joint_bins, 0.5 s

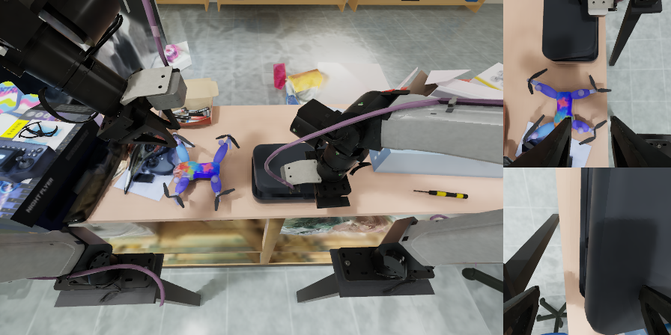R joints 44 75 48 -60 5 -49, 161 -176 97, 10 -3 -99, 99 4 10, 85. L joints -30 69 81 -80 27 55, 169 125 287, 6 -56 -83, -100 -1 -6, 32. Camera -87 -1 558, 56 -2 -83, -3 -100 1

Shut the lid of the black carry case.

130 129 117 139 128 130 242 128 128 127 129 129 128 95
